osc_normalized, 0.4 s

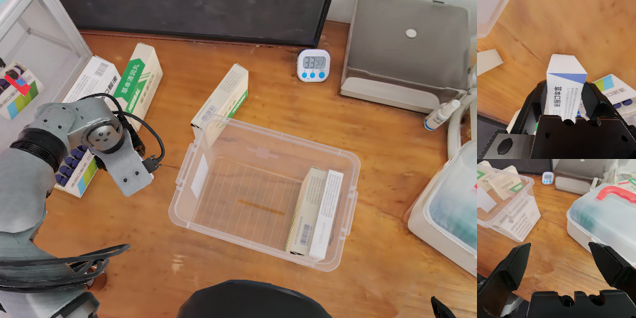R 172 -269 190, 72 36 -59, 39 -92 -8, 82. L 280 279 79, -1 0 -100, -72 69 1, 45. Camera 111 31 722, 32 8 -94, 23 -97 0

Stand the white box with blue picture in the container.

[0.000, 0.000, 0.000, 0.000, 0.000, 0.000, -1.00, -0.041, -0.002, 0.431, 0.001, 0.011, 0.011, 1.00]
